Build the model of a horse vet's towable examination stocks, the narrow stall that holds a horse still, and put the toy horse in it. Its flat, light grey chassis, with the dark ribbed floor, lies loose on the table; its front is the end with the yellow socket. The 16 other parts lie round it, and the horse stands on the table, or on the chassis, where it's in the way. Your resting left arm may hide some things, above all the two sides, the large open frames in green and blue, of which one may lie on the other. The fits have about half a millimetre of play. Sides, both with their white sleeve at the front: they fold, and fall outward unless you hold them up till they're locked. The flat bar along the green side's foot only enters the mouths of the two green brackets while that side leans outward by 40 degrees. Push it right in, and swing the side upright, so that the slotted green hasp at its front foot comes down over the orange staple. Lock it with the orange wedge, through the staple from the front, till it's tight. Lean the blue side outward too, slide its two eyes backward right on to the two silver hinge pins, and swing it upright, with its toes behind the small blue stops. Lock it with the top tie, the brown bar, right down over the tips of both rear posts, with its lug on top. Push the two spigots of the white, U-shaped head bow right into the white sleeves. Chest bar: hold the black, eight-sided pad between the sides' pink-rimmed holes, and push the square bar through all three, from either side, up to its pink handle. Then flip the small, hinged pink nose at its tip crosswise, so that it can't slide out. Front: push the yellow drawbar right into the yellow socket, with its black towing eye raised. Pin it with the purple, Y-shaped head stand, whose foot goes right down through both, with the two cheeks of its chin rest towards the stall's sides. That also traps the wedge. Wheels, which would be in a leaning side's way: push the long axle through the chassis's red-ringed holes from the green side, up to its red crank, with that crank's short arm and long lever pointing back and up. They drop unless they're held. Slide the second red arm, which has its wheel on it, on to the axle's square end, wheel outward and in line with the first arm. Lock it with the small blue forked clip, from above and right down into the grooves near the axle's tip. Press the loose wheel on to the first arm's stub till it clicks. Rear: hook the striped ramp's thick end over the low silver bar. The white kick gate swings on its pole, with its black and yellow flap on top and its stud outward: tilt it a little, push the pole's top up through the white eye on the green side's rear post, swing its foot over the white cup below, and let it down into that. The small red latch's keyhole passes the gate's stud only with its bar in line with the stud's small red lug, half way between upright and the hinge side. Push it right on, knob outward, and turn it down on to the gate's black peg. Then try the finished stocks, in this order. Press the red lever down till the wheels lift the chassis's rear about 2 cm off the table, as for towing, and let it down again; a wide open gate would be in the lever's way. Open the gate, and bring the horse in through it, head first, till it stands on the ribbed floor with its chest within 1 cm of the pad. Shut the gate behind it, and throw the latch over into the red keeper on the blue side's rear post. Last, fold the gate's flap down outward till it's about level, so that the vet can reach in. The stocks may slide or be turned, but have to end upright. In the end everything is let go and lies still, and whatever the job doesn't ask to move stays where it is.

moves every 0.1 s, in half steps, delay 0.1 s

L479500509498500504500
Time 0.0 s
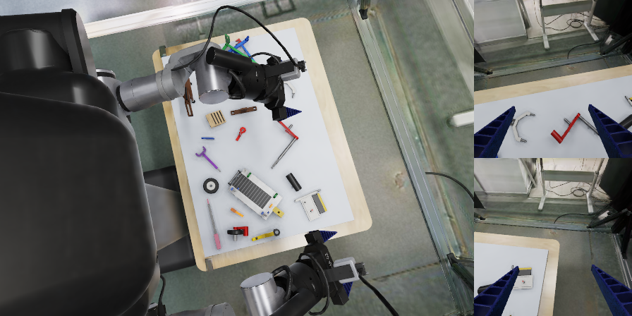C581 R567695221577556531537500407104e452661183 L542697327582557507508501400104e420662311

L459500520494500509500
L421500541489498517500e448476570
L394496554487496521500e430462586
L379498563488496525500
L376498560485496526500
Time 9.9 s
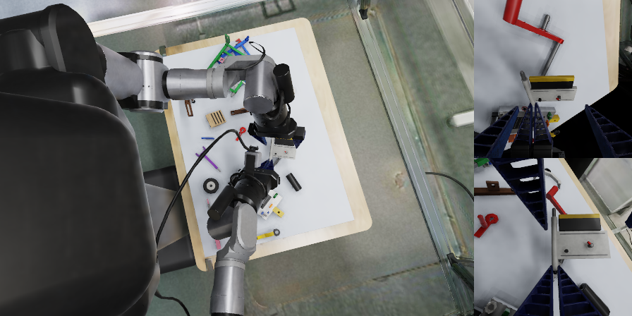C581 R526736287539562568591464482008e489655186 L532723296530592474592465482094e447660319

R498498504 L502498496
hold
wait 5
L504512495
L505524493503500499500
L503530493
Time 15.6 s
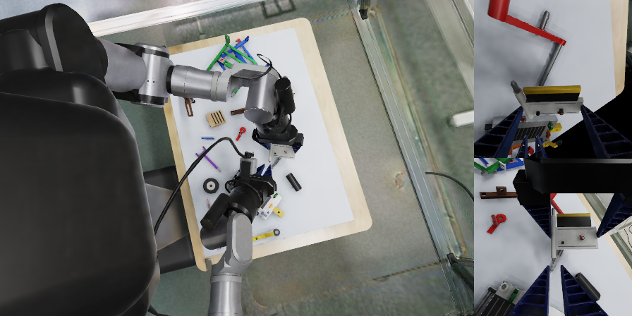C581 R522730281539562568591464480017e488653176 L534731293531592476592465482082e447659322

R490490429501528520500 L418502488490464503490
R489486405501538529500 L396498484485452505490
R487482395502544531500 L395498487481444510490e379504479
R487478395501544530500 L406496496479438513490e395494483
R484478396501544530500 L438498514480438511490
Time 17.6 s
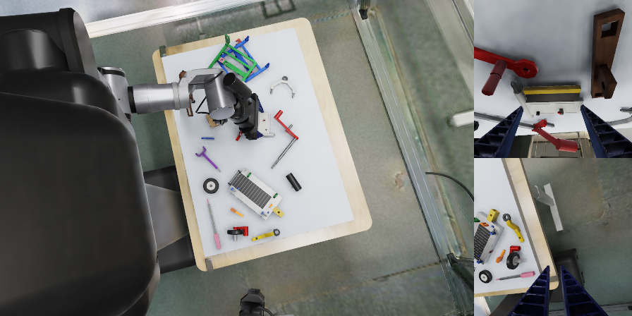C581 R511714190520596520495522402017e472608129 L520748319542591497504502600082e426663311

R502500496
R502502496
R502502496
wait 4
L500500500500500500514
L500500500500500500510
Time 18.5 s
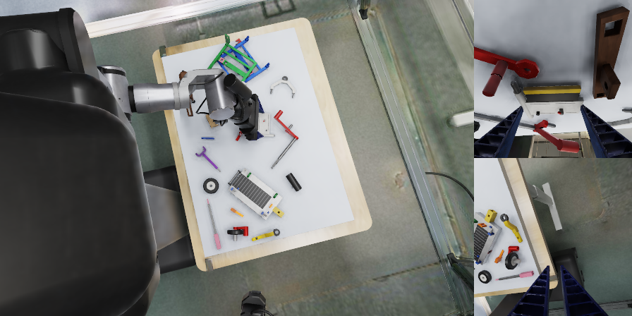C581 R511714190519596520495521402017e473608129 L520748319542590497504502600082e426663312

L500500500500500500508
Le498498516
L498488499e489494526
L496474498
L494460498
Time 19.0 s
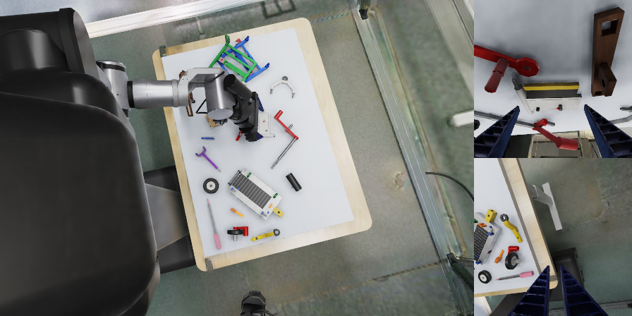C581 R511714190519596520495521402017e473608129 L520746319543590497504502600092e425662315

L491454501
L494462504e483490532
L496474505e489490539
L498488499
L502496496
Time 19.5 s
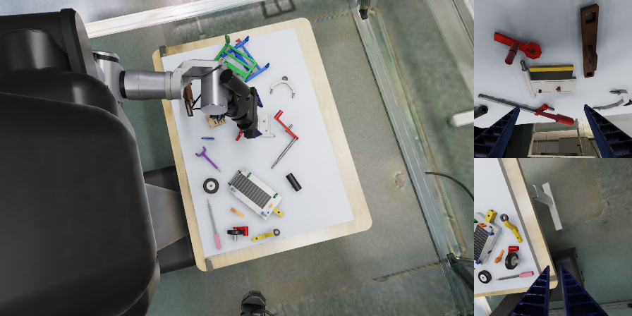C581 R511714190519596520495521402017e473608129 L519738319543590497504502600092e421661320

hold
hold
L494492498504512502460
L489484495507524505460
L484470491511542509460
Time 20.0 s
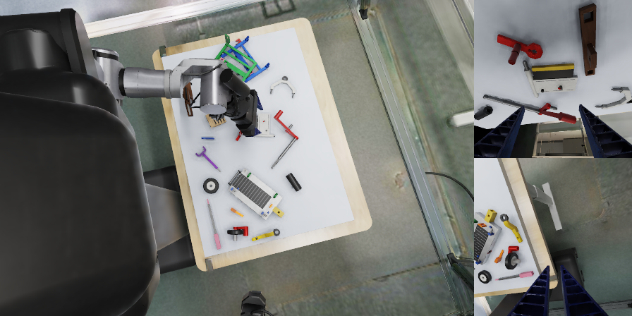C581 R511714190519596520495521402017e473608129 L517737318541591495510500599068e422660322

L481462488514556512465
L481468488514562512477
L479480487514564512491
L477492488516564513500
L477496486516564513500
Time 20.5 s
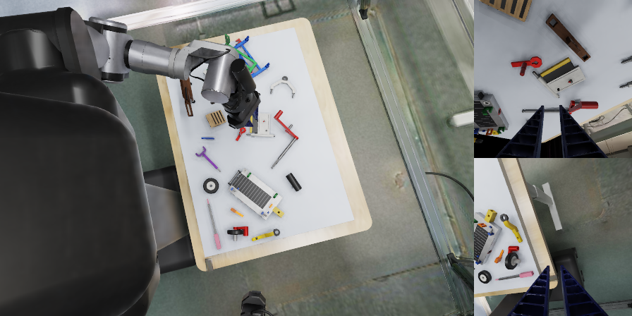C581 R511714190519596520495521402017e473608129 L511731315526596489559493580023e427655336

L477500488516562513500e537488520
L476502490516562513500e539492511
L475514488514562512500
L477526488516562513500
L478534491514556514500
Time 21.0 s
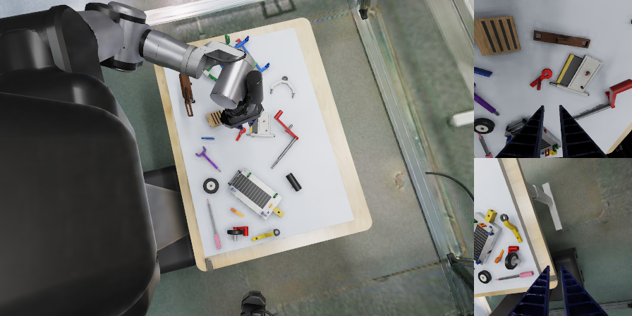C581 R511714190519596520495521402017e473608129 L505732312509599493594494533023e437651341

L481536492513548512500
L486528497510532508500
L491520496507522505500
L497508501504510502500
hold
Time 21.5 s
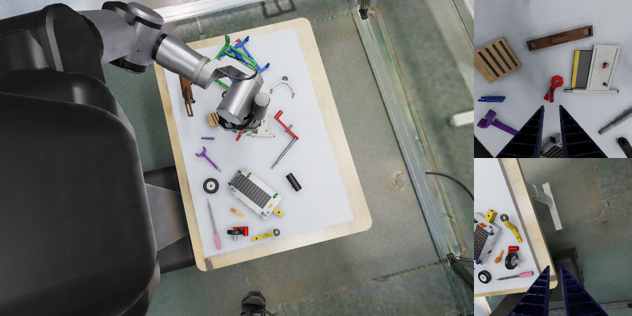C581 R511714190519596520495521402017e473608129 L501739310500600500600500500023e444651340

hold
hold
L502506501
L502512501
L501514498
L501514498
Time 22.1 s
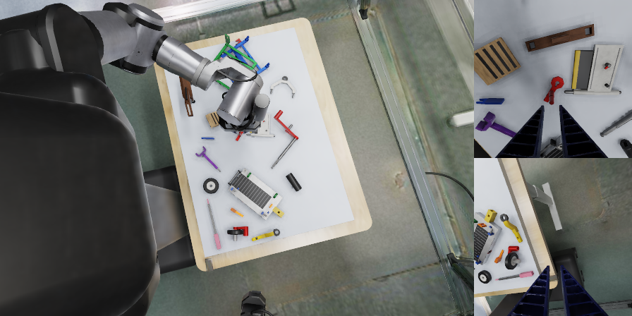C581 R511714190519596520495521402017e473608129 L501740310500600500600500500023e444651340

L501514498
L500510500499502502500
L500510500
L502512501
L498514499
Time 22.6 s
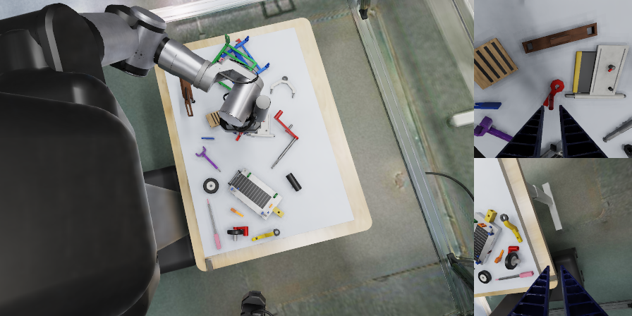C581 R511714190519596520495521402017e473608129 L501743310500600500600500499023e445652338

L500514500
L501514498
L500514500
L500512500
L500510500
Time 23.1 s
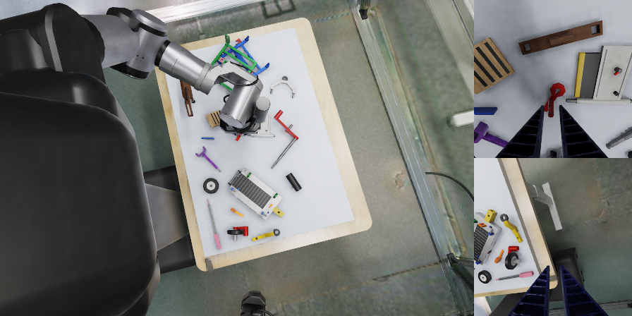C581 R511714190519596520495521402017e473608129 L501746310499600500600501499023e446652337

L501510498
L500506500
hold
hold
hold
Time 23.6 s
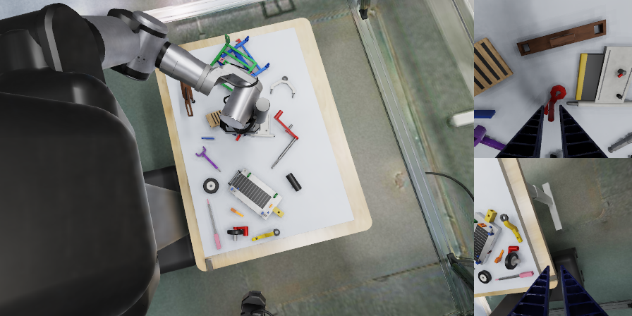C581 R511714190519596520495521402017e473608129 L501748310499600500600501499023e446653337

L500500500500500500476
L500502500500500500476
L500502500500500500490
L500500500500500500492
L500500500500498500493
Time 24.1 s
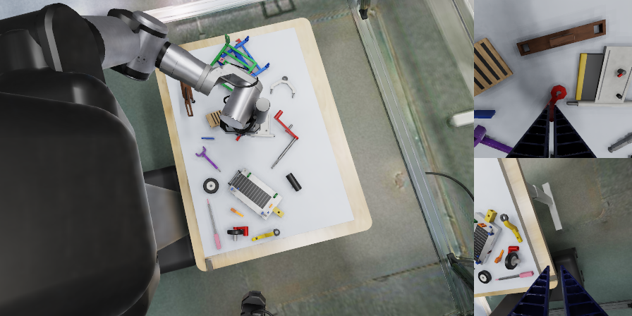C581 R511714190519596520495521402017e473608129 L501748310499600500600501499008e446653337

L500502500500498500493
L500478500
L502456501
L542454519498520499493
L578462536496538498493
L593478548499536497493
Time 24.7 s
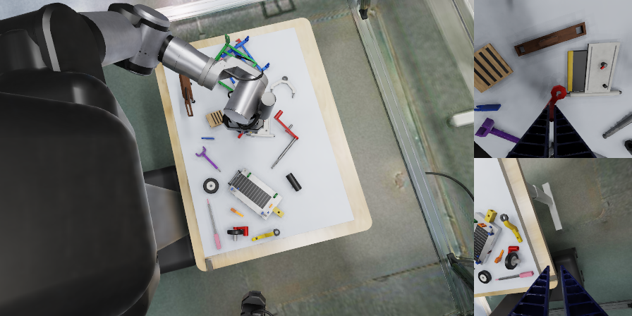C581 R511714190519596520495521402017e473608129 L505741312499600499599501489008e449650339

L581494546501532498493
L544516524500516500493
L514530508
L494524498
L498506499
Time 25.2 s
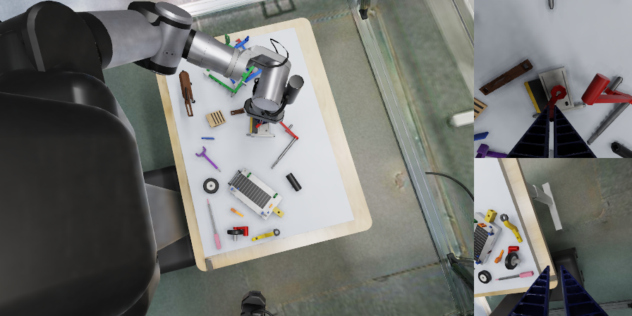C581 R511714190519596520495521402017e473608129 L518742319500600498596500471008e461646337

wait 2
L501502498
L499506497
L499510497
L498510499
L500510500
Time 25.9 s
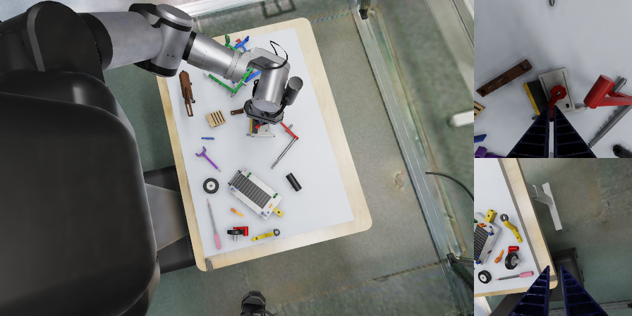C581 R511714190519596520495521402017e473608129 L518744319500600498596500471008e462647336

L500508500
L500508500
L500508500
L501508498
L501508498
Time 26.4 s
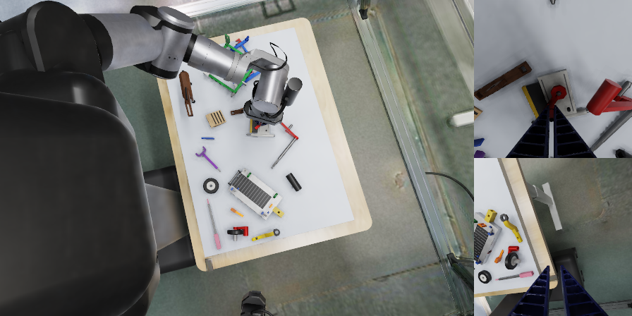C581 R511714190519596520495521402017e473608129 L518746319499600498596500472008e462647335

L499506497
L498504499
L498500499
L498496499
L497496501
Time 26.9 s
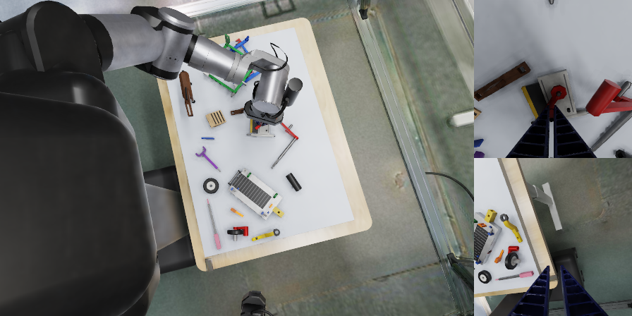C581 R511714190519596520495521402017e473608129 L518746319500600498596500471008e462647335

L497502501
L498508499
L500510500
L500506500
L496502498
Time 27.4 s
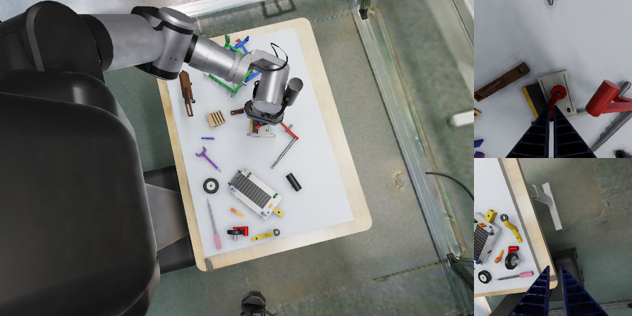C581 R511714190519596520495521402017e473608129 L519746319499600498596500471008e462647335

L496496498
L496496498
L498500499
L498506499
L498506499
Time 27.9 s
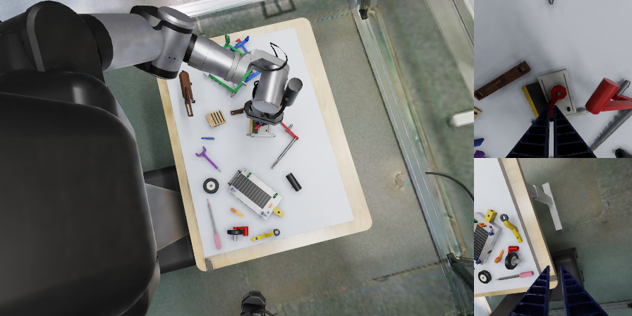C581 R511714190519596520495521402017e473608129 L518746319500600498596500471008e462647335

L498506499
L498504499
L498502499
L500500500
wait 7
L501500498500486500493
L503500497500472500493
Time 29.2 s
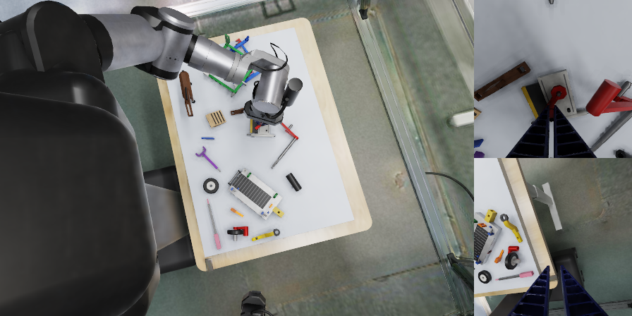C581 R511714190519596520495521402017e473608129 L519746319500600498596500473008e462647334

L507500494500456500493
L507500492499444502493
L509500493499440502493
L509500495501440503493
L508500497502444501493
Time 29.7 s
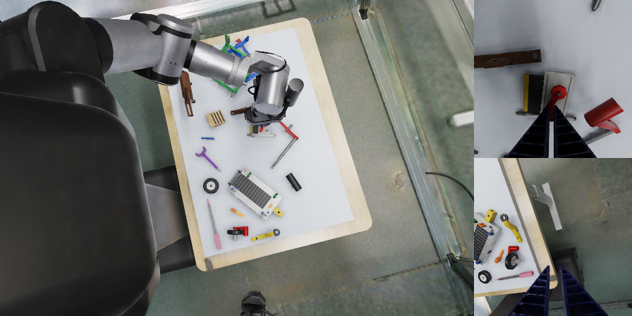C581 R511714190519596520495521402017e473608129 L521746318499600498598501520008e462649332

L508500497500446500493
L505500498500460500493
L503500499499476502492
L502500501499488502492
hold
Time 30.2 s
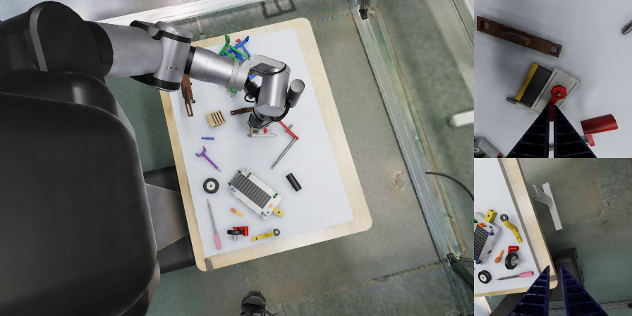C581 R511714190519596520495521402017e473608129 L522746317499600498585502553008e461651329

Le496506494
Le494506493
hold
hold
hold
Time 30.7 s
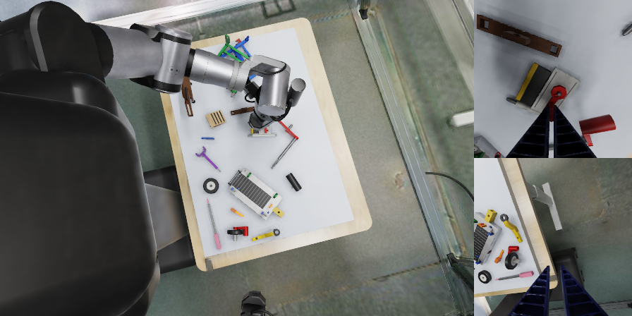C581 R511714190519596520495521402017e473608129 L523746317499600498584502554008e462651328

L498500499500500500514
L500500500500500500508
L502500501500500500505
hold
L503480499
L503460499
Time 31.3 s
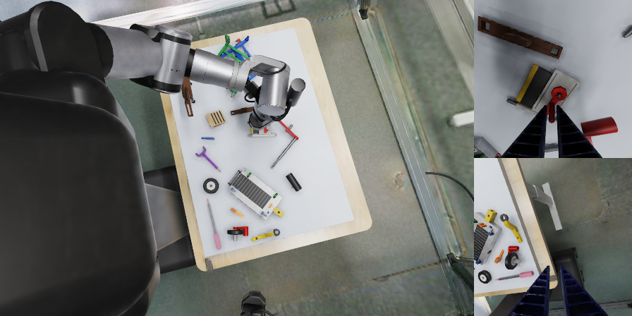C581 R511714190519596520495521402017e473608129 L522746317499600499584502554016e461651329

L504436500500510496500
L507422499502518494500
L512440498506542491500
L516462498506562490500
L513472499506566490500
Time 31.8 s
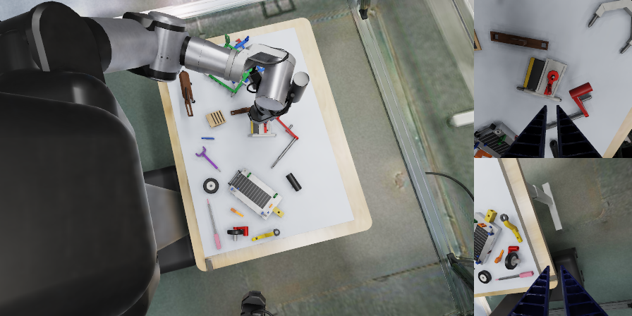C581 R511714190519596520495521402017e473608129 L523732318503600501594497534016e459649335

L516472498506566490500
L514478497508566490500e499492513
L517482496508566490500e498492510
L514492497508566490500
L513496499508566490500
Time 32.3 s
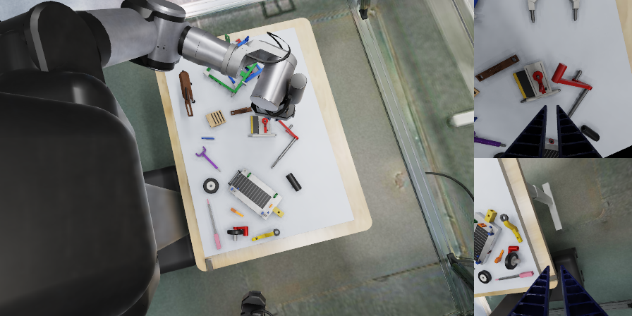C581 R511714190519596520495521402017e473608129 L527727318513599503595489472016e459646340

L512498496508566490500
L514498497506566490500
L514498497506566490500
L513498499508566490500
L512498496508566490500
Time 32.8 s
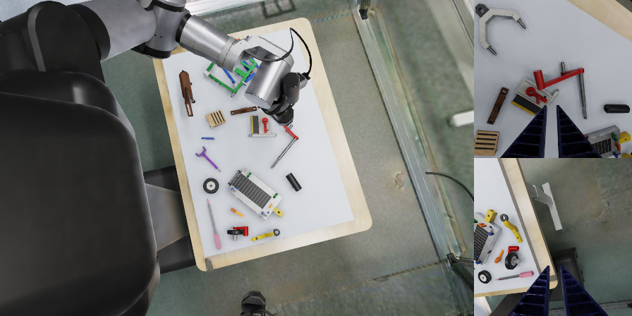C581 R511714190519596520495521402017e473608129 L530726317523597499559485421016e459642345

L513498499508566490500e498490510
L513502501508566490500e499492508
L513504499506564490500
L510512502508564490500
L513518501508564490500
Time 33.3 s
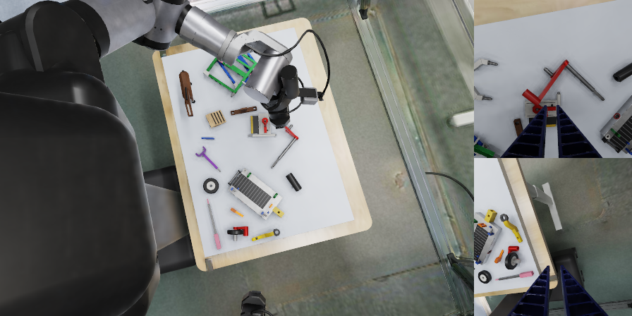C581 R511714190519596520495521402017e473608129 L534727316529595488493490401016e460639347

L510524502507562492500
L511526505507560492500
L509522504507550492500
L508520501507542494500
L507514499504530495500
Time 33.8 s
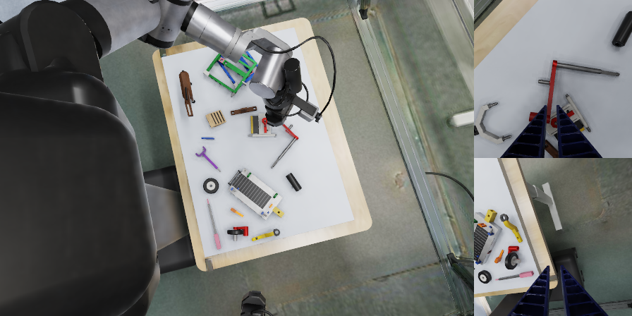C581 R511714190519596520495521402017e473608129 L537733317528594480447498415016e463637347

L504508500502518496500
L501504498501510498500
L501500498
hold
hold
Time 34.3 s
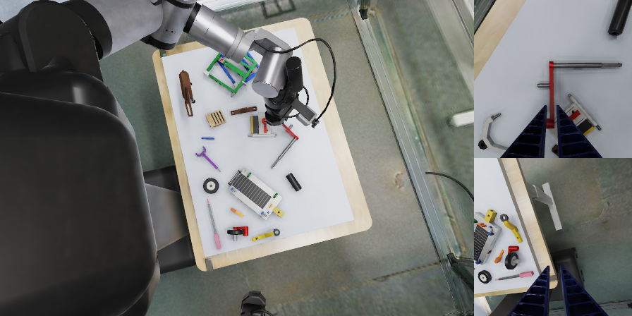C581 R511714190519596520495521402017e473608129 L537734316527594479437500422016e464637346

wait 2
L501506498500500500507
L501510498500502500507
L500514500499502502505
L502514501
L504512502
L502512501
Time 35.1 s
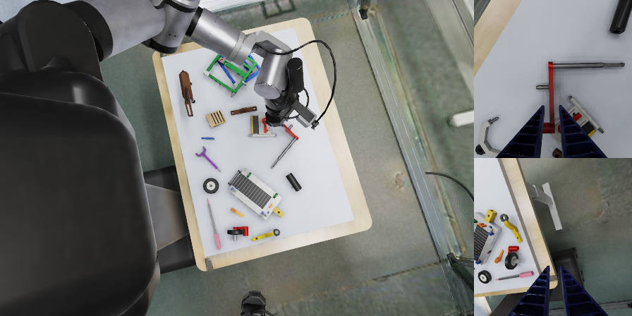C581 R511714190519596520495521402017e473608129 L538737316526594478436500423023e465638344

L502514501
L501514498
L501514498
L501514498
L500514500
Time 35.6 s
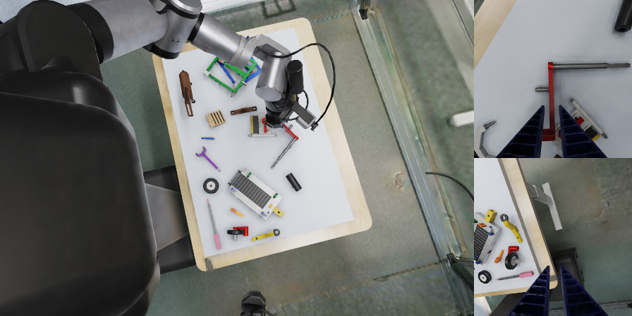C581 R511714190519596520495521402017e473608129 L538740316526594478436500423023e466639342

L502512501
L502510501
L503508499
L500506500
hold
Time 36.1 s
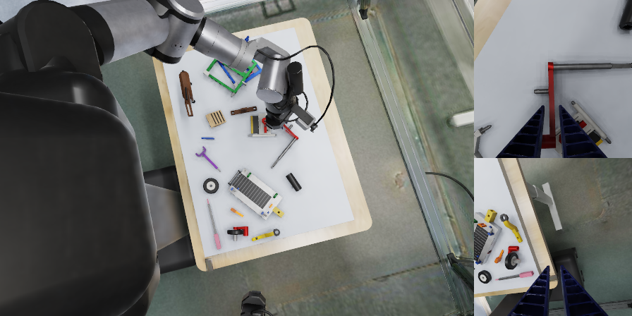C581 R511714190519596520495521402017e473608129 L538743316526594478436500423023e467640340

hold
hold
L500500500500500500477
L500500500500500500477
L500500500500500500490
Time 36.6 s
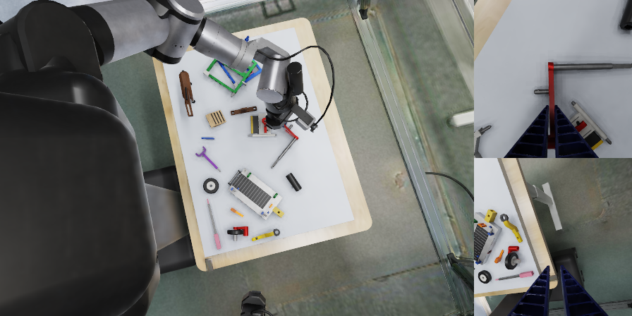C581 R511714190519596520495521402017e473608129 L538743316526594478436500423009e467640340

L500500500500500500493
L500500500500500500493
L500500500500500500493
L500478500
L500454500
L508438490501484498493
L515430478501468498493
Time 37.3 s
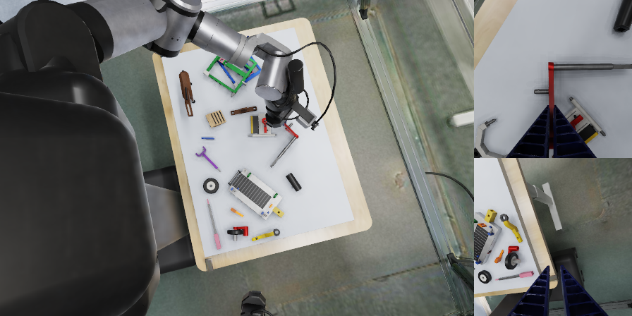C581 R511714190519596520495521402017e473608129 L538737316526594479439500421007e466639343

L517446470498458499493
L518464473499448502493
L517482470497440501493
L520492467498436499493
L516506472498432499493
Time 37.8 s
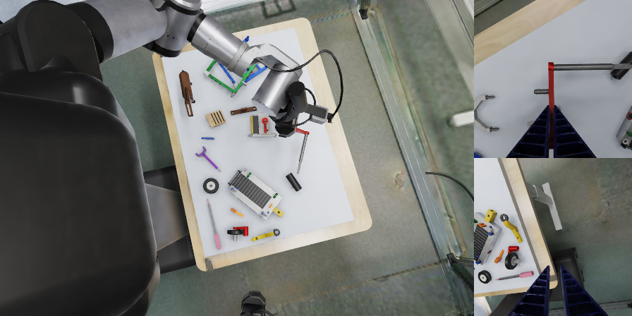C581 R511714190519596520495521402017e473608129 L542728310532595493483499401007e466639341

L516514472499430497493e507542436
L513528479501430498493e510542422
L508540480502432501493
L505552493504454502493
L505556498502478501493
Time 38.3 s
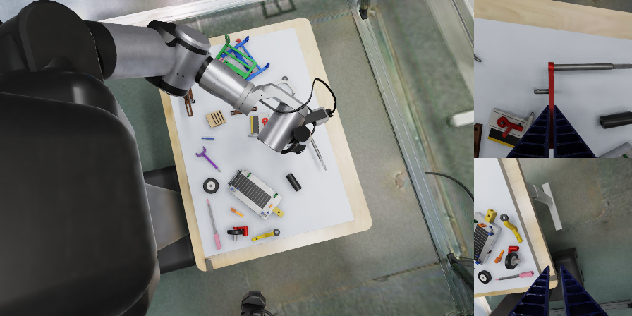C581 R511714190519596520495521402017e473608129 L545735304531594514543499410007e470648324

L500542504502492501493
L500526504
L503510503
hold
hold
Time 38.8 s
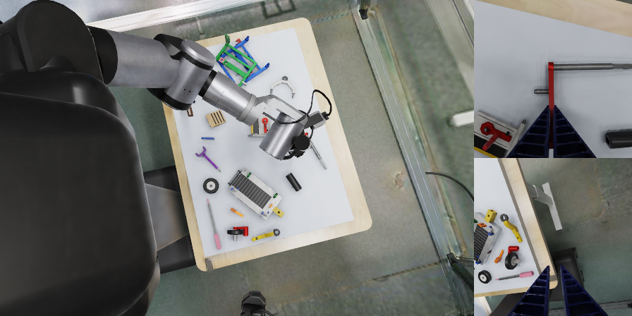C581 R511714190519596520495521402017e473608129 L545743304529594516548500412007e472649317

hold
R500500500500500500540 L502500501501500498514
R500500500500500500540 L502500501501500498510
R500500500500500500540 L500500500500500500507
R500500500500500500529
